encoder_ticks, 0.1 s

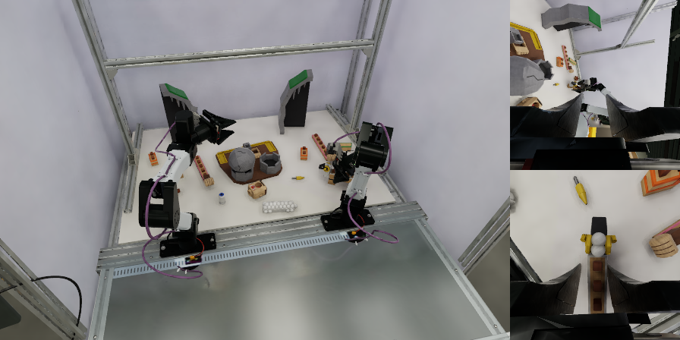R joints -32 77 38 -53 -42 -92, 203 -329 43, 33 59 -73, 86 -50 -1, 48. L joints -15 56 44 8 38 -77, 269 99 315, 61 -79 -7, -11 -17 98, 47. Camera -687 178 999, 72 -13 -69, -18 -98 0
1682,2929,2484,1449,1567,996,48,1875,2680,2548,2136,2478,1177,47

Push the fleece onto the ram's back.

1682,2927,2487,1446,1566,999,49,1875,2680,2548,2136,2478,1177,47
